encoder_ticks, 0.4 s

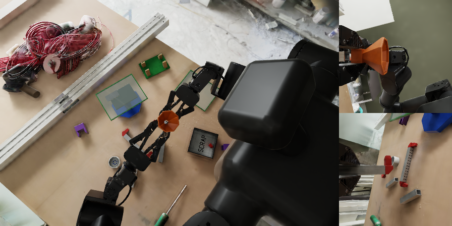R joints 8 -23 27 -147 -154 -37 -69, 266 54 200, 11 86 -50, -97 0 -23, 18. L joints -77 79 -123 -116 40 -51 -26, 247 73 283, 0 -100 1, -97 -1 -25, 25. Camera 137 185 964, 17 -22 -96, -79 -62 0
2143,1791,2353,376,290,1628,1267,18,1176,2949,645,723,2498,1468,1755,25

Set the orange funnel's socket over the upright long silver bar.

2143,1791,2353,376,290,1628,1267,0,1194,2922,641,760,2497,1442,1766,0
